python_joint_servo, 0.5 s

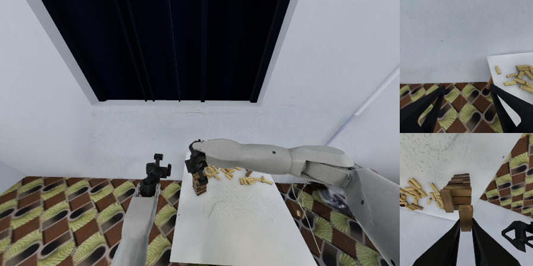R joints -74 -24 91 102 33 32 78, 520 88 220, 20 6 -98, -37 93 -1, 22. L joints -8 10 4 -116 1 46 1, 581 303 187, 89 8 -46, 1 -99 -15, 89. Torso joints -485. Base. Camera 154 61 769, 79 1 -61, 1 -100 0
right.servo_j([-1.300, -0.424, 1.588, 1.772, 0.572, 0.551, 1.358])
right.gripper.move(0.022)
left.servo_j([-0.142, 0.182, 0.064, -2.024, 0.025, 0.796, 0.023])
left.gripper.move(0.089)
torso.move(-0.485)
base.move(0.000, 0.000, 0.000)

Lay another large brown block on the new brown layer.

right.servo_j([-1.260, -0.424, 1.581, 1.756, 0.614, 0.553, 1.348])
right.gripper.move(0.000)
